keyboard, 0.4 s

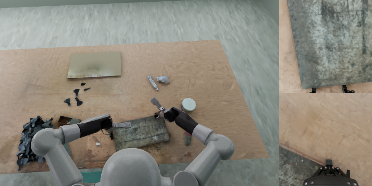R 134 1198 430, -27 89 37, 80 0 60, 0. L -220 1201 274, 0 100 0, 15 0 -99, 69. Camera 1216, 0 89 46, 100 0 0

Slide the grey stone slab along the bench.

R> d11 s11 L> d4 w6 e3
